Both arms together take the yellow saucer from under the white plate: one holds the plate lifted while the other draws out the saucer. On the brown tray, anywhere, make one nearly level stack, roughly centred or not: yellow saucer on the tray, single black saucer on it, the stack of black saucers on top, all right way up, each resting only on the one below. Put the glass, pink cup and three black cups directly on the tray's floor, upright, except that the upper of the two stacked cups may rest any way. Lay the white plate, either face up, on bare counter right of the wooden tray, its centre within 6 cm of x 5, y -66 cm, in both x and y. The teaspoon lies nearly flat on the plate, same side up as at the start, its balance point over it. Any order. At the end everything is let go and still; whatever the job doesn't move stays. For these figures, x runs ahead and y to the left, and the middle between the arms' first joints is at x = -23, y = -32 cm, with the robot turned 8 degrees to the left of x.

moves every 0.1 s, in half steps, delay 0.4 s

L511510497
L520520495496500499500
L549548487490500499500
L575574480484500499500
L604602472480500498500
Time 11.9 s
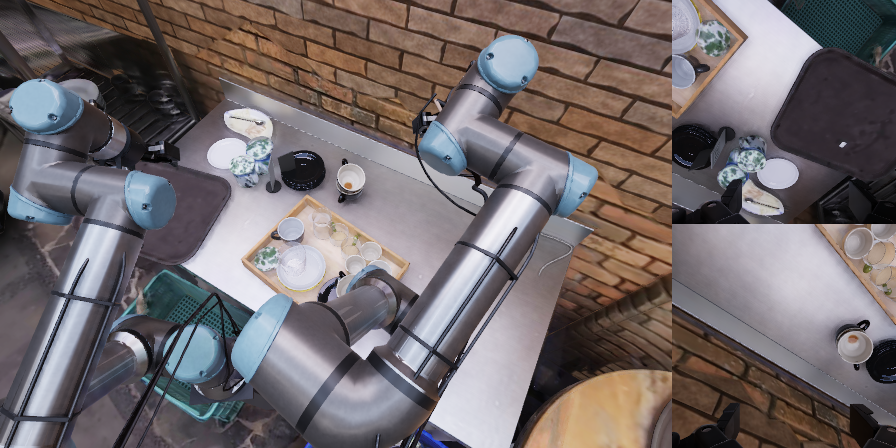C559 R560649396497587548400502491087 L401655381496590544401501490088

L626624466475502499500
L640636461473502499500
L647644459471502498500
L650648456471502500500
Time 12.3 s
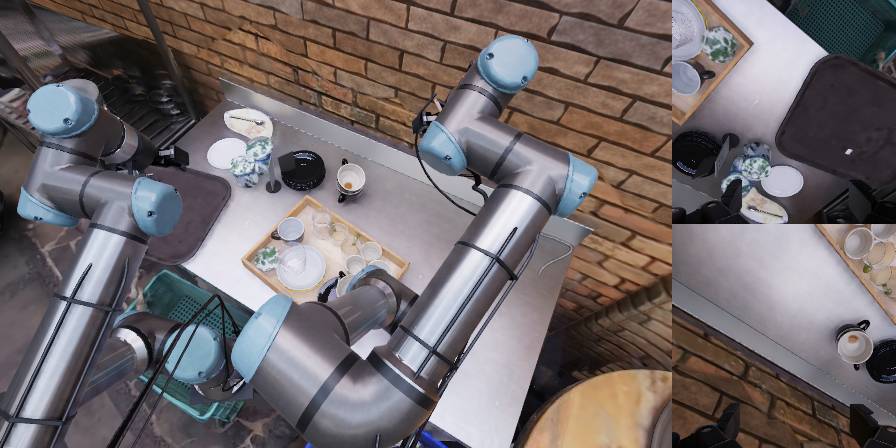C559 R560649396497587548400502491087 L407659379497591541401501490088

L652650457469500499500
L655652455469500499500
L655652455469500499500
L655652455470502497500
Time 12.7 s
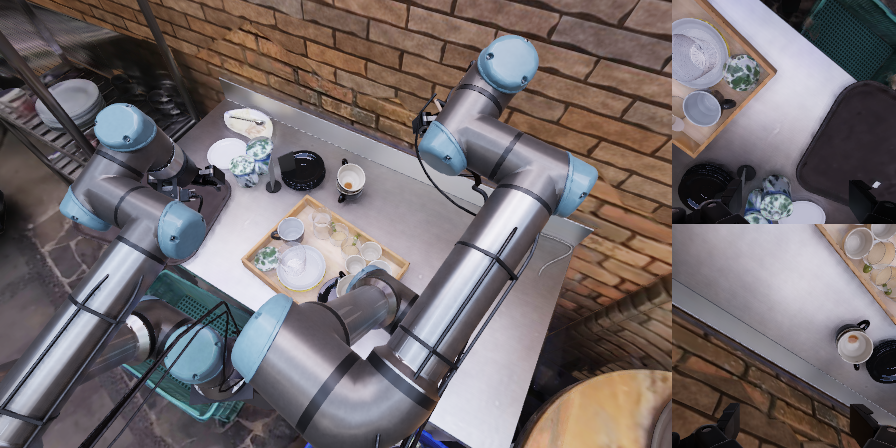C559 R560649396497587548400502491087 L423675375498595531400501491088

L655650455470502497500
L648644457471502498500
L639636459473502499500
L612610466477500500500
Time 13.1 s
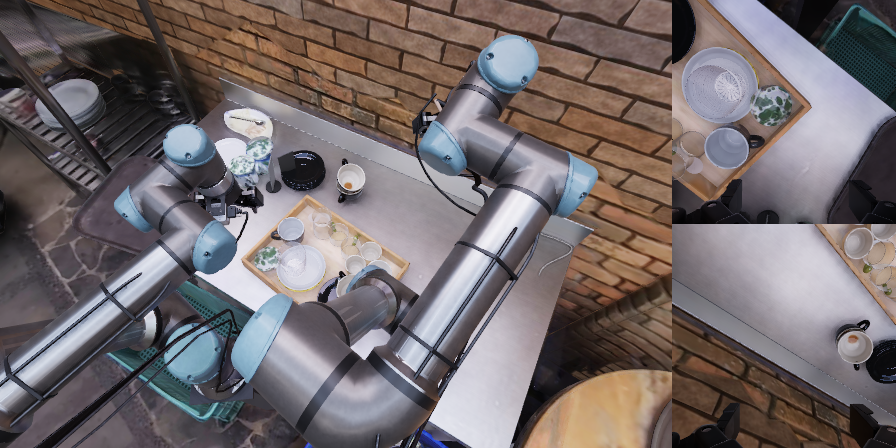C559 R560649396497587548400502491087 L444695370499599517400500491088

L587588473484500499500
L557558481487500501500
L534536489494500500500
L519520493
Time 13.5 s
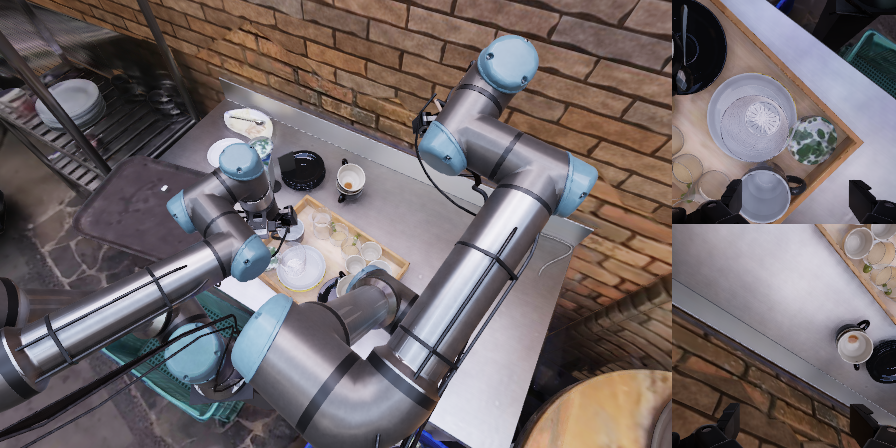C559 R560649396497587548400502491087 L459710366500600506400500492088

L509510496
L502504499
hold
hold
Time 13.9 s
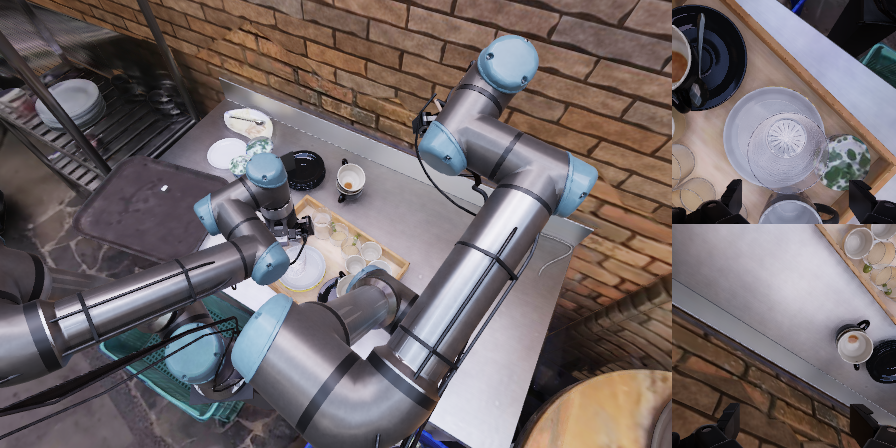C559 R560649396497587548400502491087 L468718363500600500400500492088

hold
L501510498
L501518498
L501530496
L502538494
L502544492
L503546488
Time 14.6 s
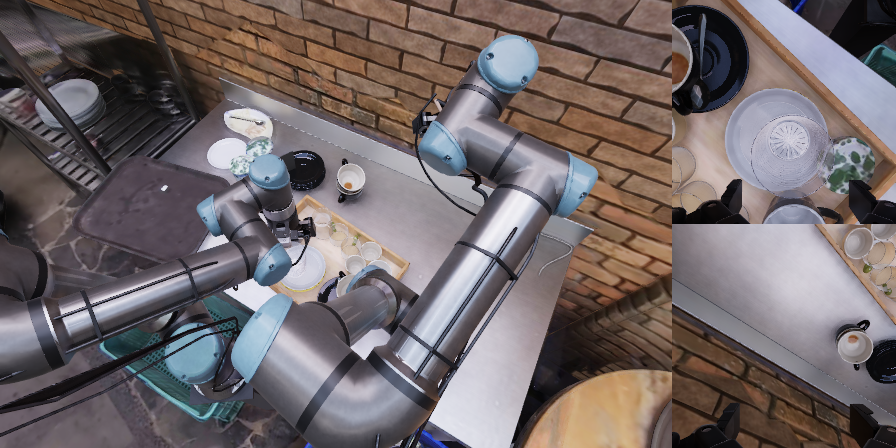C559 R560649396497587548400502491087 L468720363500600500400500492088

L503546482
L503544476
L502540471
L502534471
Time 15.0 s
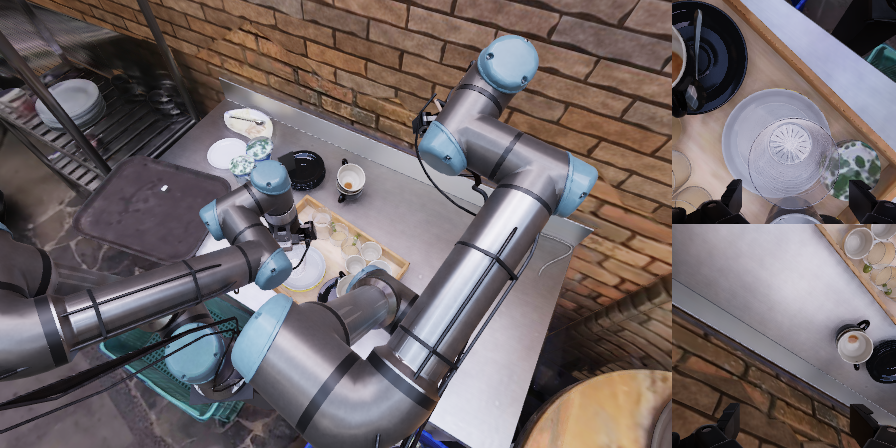C559 R560649396497587548400502491087 L469724362500600500400500492088

L502524478
L502514486
L500506492500500500460
L501502496500500500460
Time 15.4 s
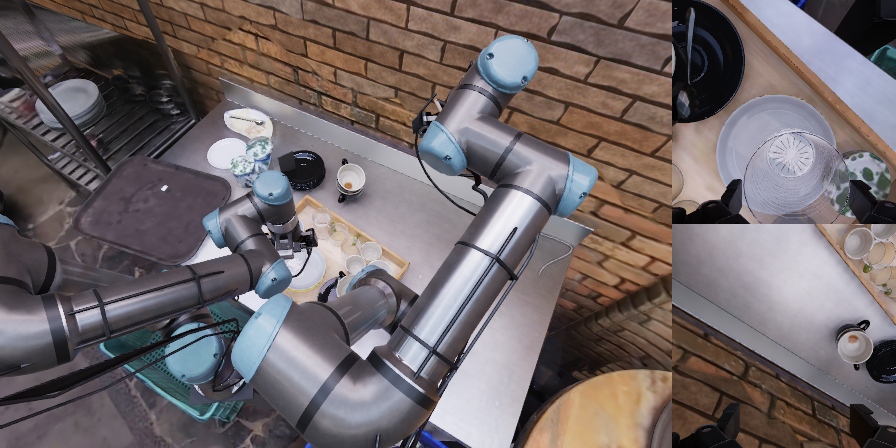C559 R560649396497587548400502491087 L469729360500600500400500492088

L501498498500500500460
hold
L500486500500500500460
L498476501500500500460
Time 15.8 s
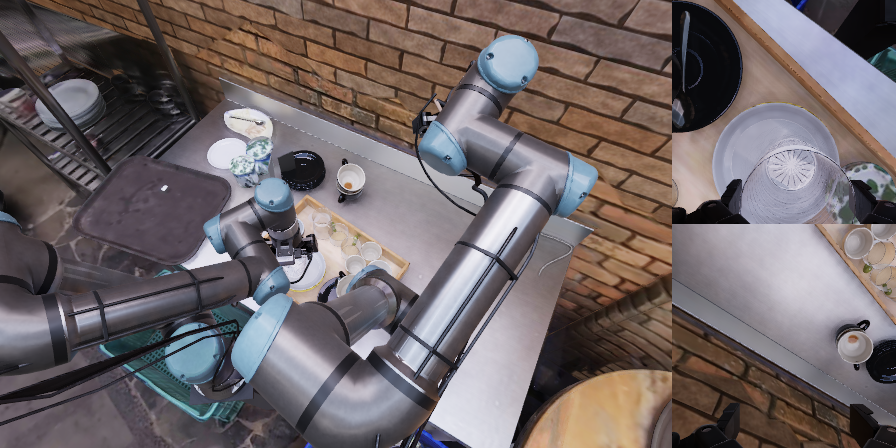C559 R560649396497587548400502491087 L469732357500600500400500492088

L496456505500500500460
L495440509
L490416512
L485398516
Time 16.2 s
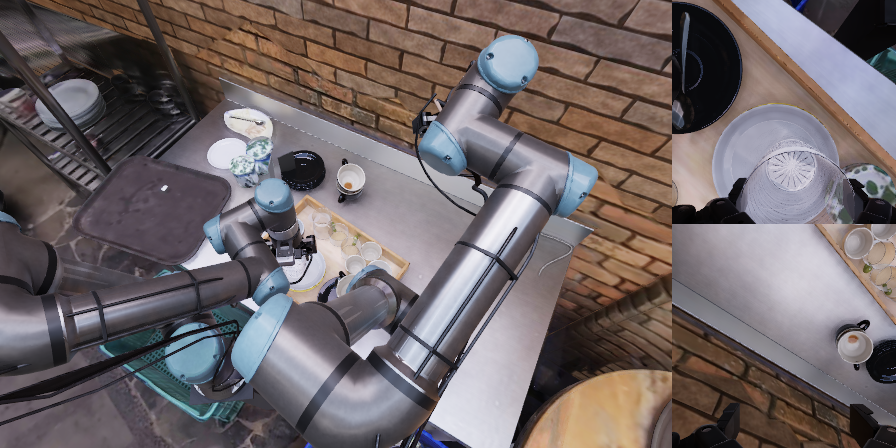C559 R560649396497587548400502491087 L469732357500600500400500492080

L483404514
L485414515
L489440509
L494462507
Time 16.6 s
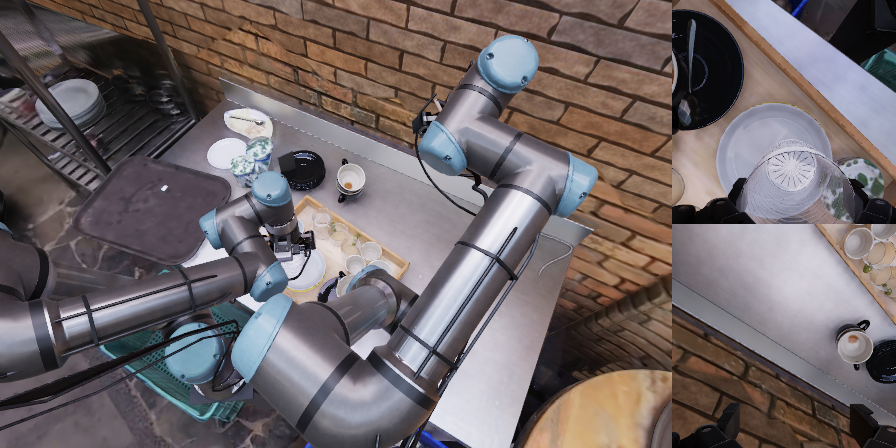C559 R560649396497587548400502491087 L468724358499600500400499492080

L496478505
L499488504
L499492504
L499496502
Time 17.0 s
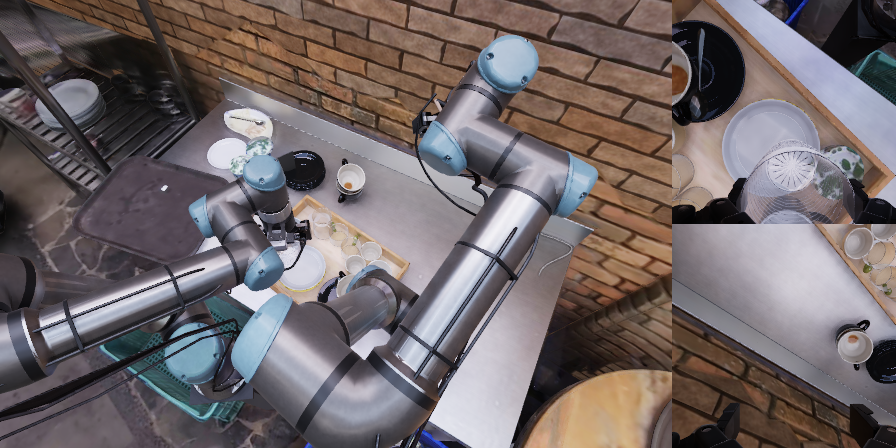C559 R560649396497587548400502491087 L467715359499600500400499492080

hold
hold
hold
hold
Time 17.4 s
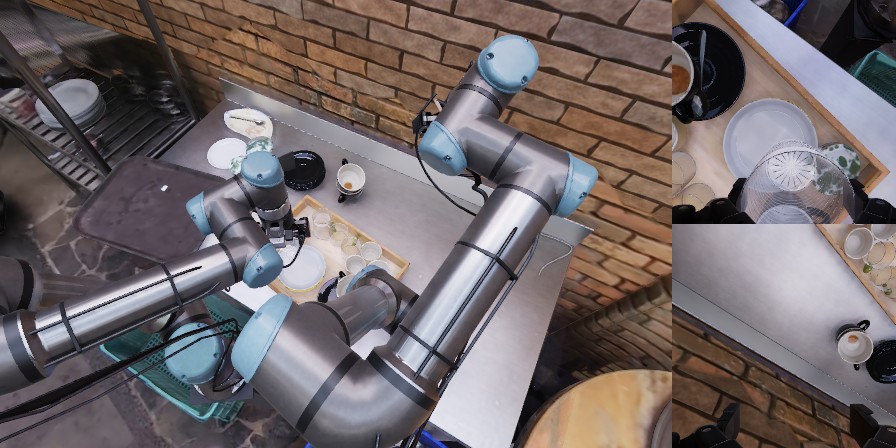C559 R560649396497587548400502491087 L466713360500600500400499492080

R491512495498500501460 L490494505
R482524491496498501460 L478488512
R455558476490496505460 L444472529
R431588463484494506490 L412458545
R406620452479492508460 L373458563
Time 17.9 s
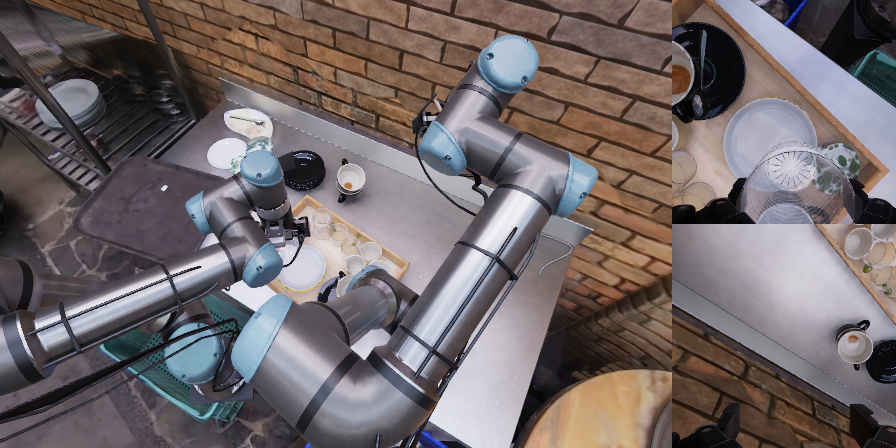C559 R560649396497587548400502491087 L466713360500600500400500492080

R388644441474490511462 L345460576500498500490
R375658435471490513477 L324470584
R370666431469490512478 L312480589
R367670428469490514483 L307490592500496500490
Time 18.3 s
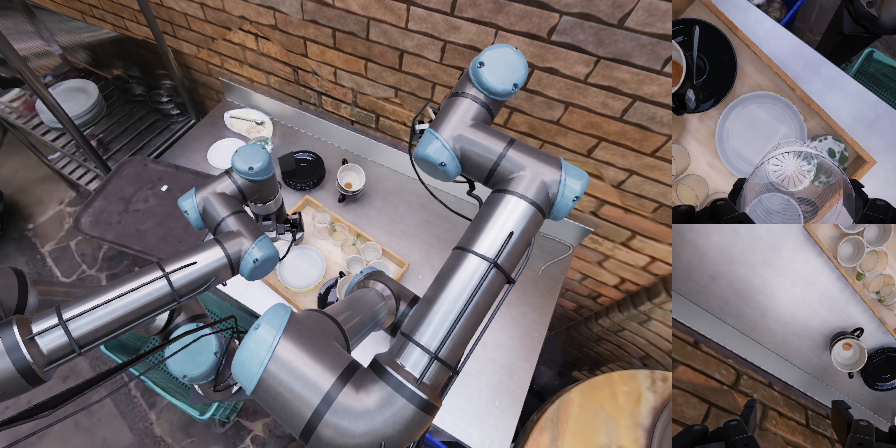C559 R555654394495589545401500490056 L461710363500600500400500492080

R365672428469490514494 L304496593
R365672426469490514500 L302504595
R365674426469492514500 L301512597
R365674426469492512500 L302524595500496500490
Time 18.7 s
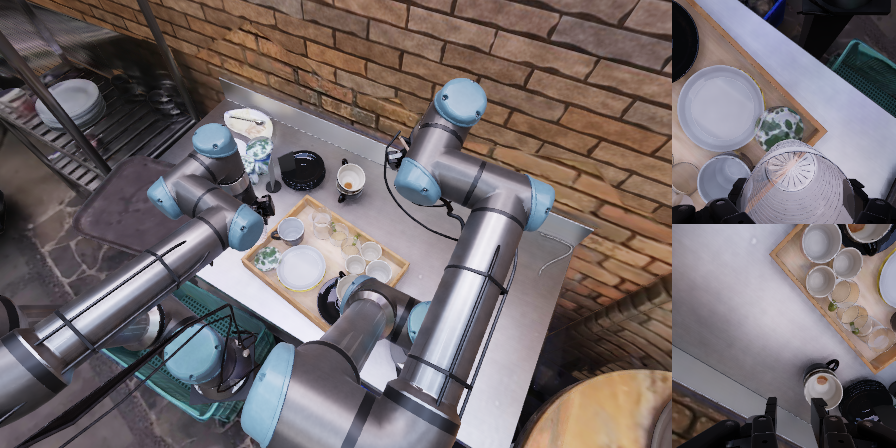C559 R539675385488594533401493485025 L438706374500600500400500491080

R365674426468492511500 L304534595
R365674426468492511500 L307552592
R365674426467494513500 L309566591
R369666427469494512500 L324584584
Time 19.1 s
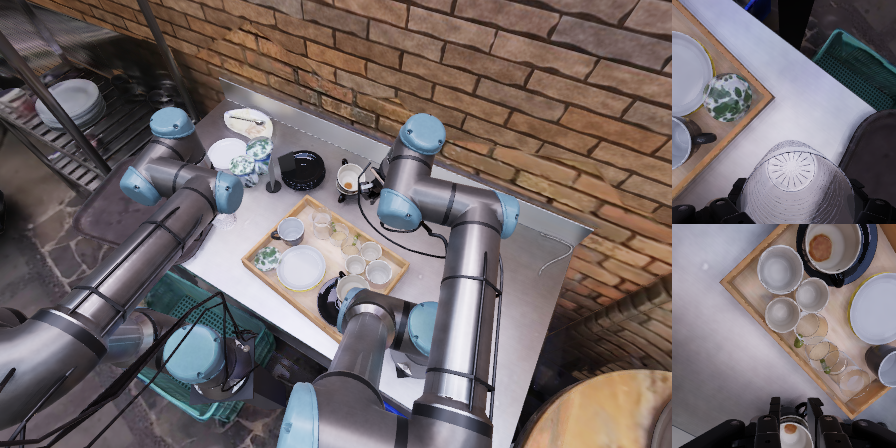C559 R525693378482596522402486483025 L418706385500600500401500490080

R374658430471496513500 L338596578
R398628441476496510500 L379610557500498500490
R420602452481498507500 L416620540
R447568466486498504500 L450606523
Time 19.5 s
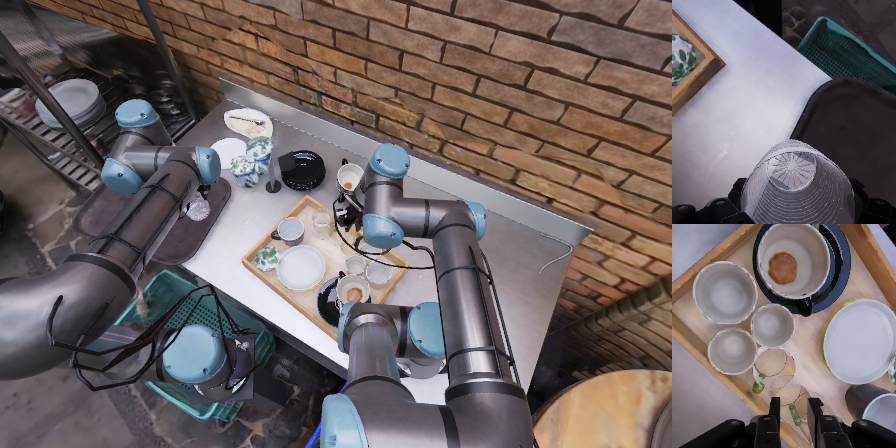C559 R508714370477597508404478482025 L395711396500600500401500489080

R469540478491498504500 L474592511
R482522489 L487572502
R492510493 L494558498
R497506497 L497540497
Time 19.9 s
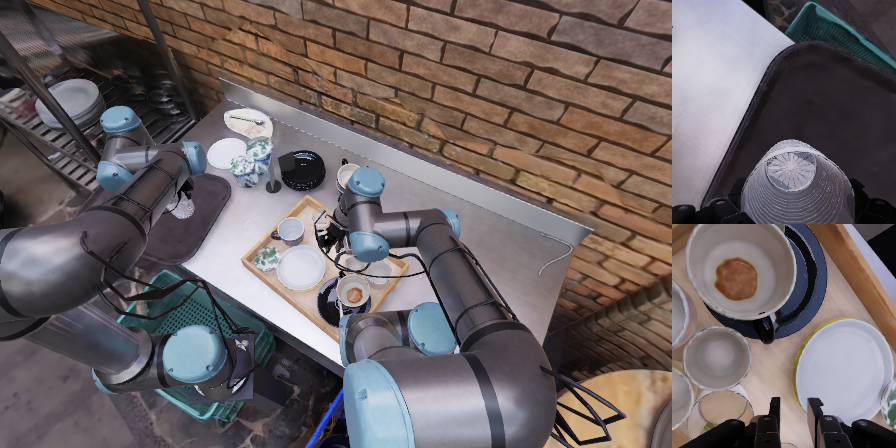C559 R495731362472596497405472484025 L378725404500600500401500488080

R499504498 L499526498
L501516498498500499514
L501508498498500499508
L501506498498500499508
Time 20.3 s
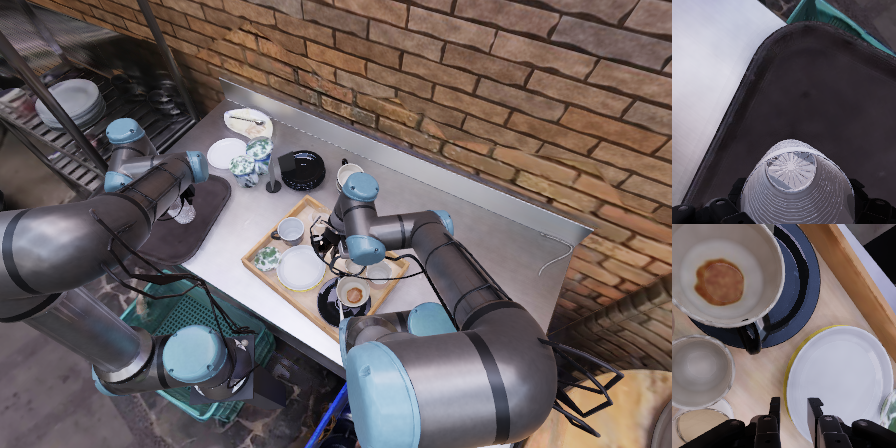C559 R493734361472596495406471484025 L376733405500600500401500488080

L501504498498500499508
L501502498500500500508
hold
hold
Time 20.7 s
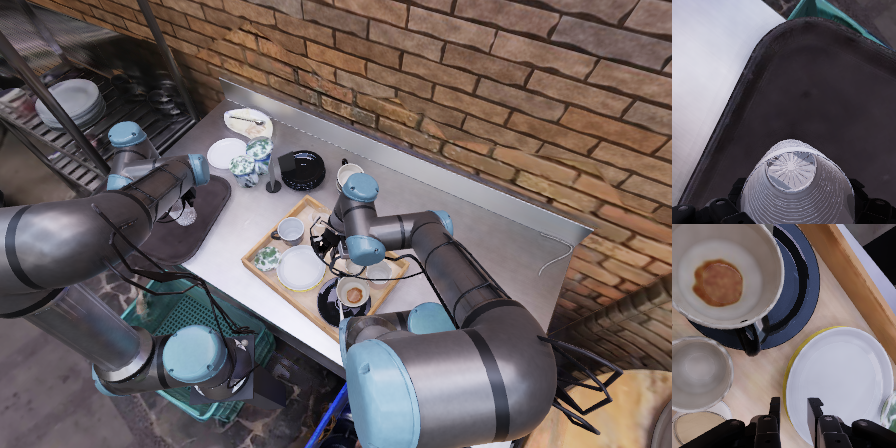C559 R492734361471596494406471484025 L376735405500600500401500488080

hold
R498510499
R494522498
R490538497
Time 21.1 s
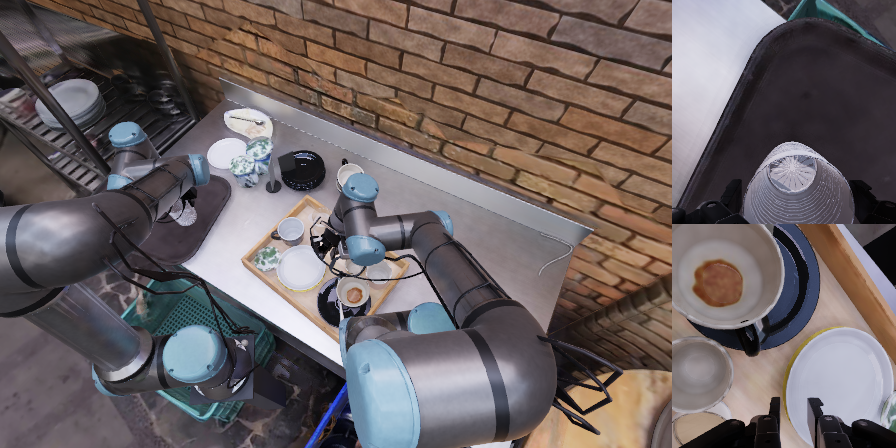C559 R492734361471596494406471484025 L376735405500600500401500488088

R488552497
R487554496
R487552496
R488544497 L500486500
R488538497 L500472500
R490526497499500512500 L500442500
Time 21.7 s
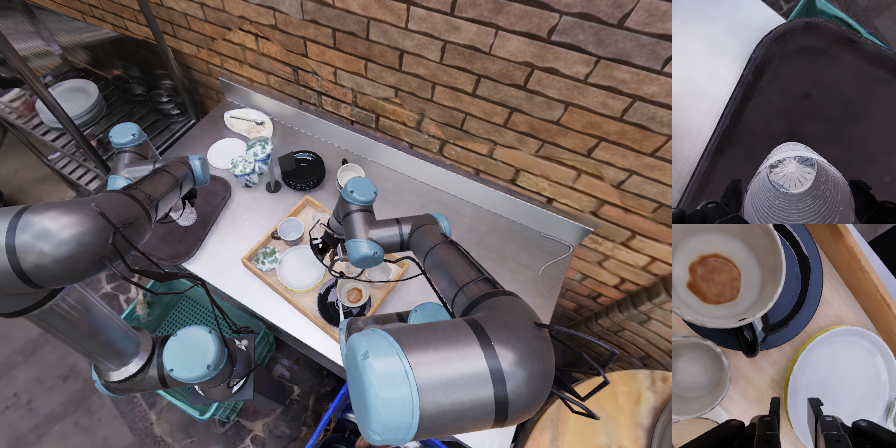C559 R492738361471596495406471484025 L376735405500600500401500488088

R492516498497500524500 L499416502
R492508498494500534475 L520410489499506502500
R492502498494502542475 L538412478499514504500
R494498498494502534475 L581432451498528506460
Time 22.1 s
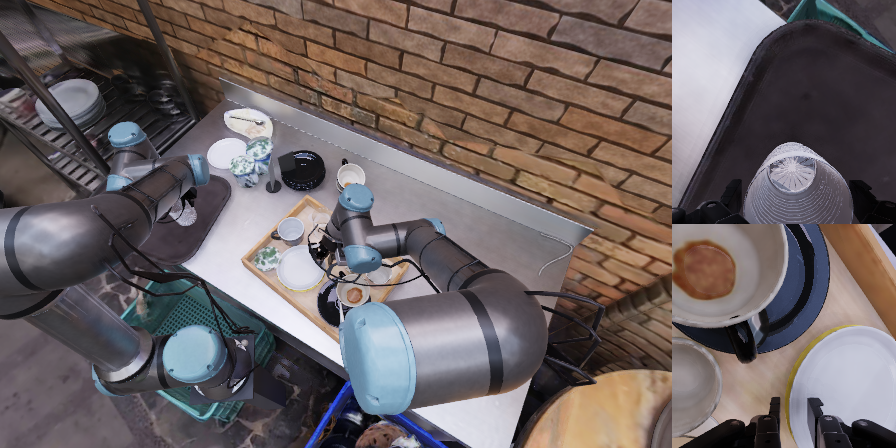C559 R490743361471596495406471484025 L376734404500600500401500488088

R496498499497502524490 L617450428499542510460
R501486502496500522485 L648468407499552512460
R507476504496500522488 L666480394500558515490
R515456506494500534490 L676488389502562515460
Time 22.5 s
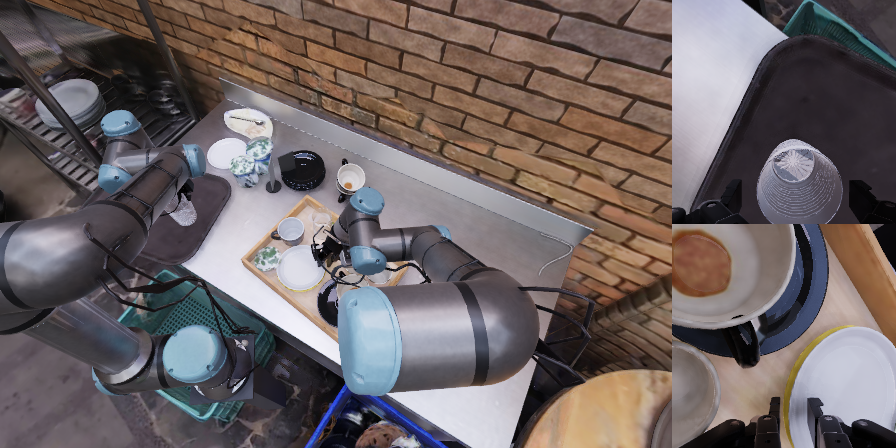C559 R489745360460591493410459484020 L378724403499600500401499490088

R522438511494500544493 L679492385502564515462
R538418513492500548493 L681496384504564514477
R552406513494502550495 L682498382504564514477
R588392505495504538495 L682502382506564514481
